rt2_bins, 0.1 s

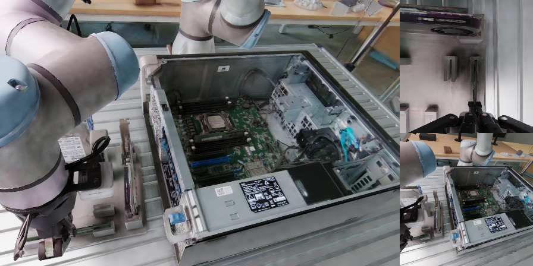R 540 -381 39, 0 0 -100, 100 -4 0, 2. Camera 724 -273 496, -59 30 -75, 29 95 15

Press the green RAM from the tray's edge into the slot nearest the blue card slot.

0 127 128 136 128 128 128 255
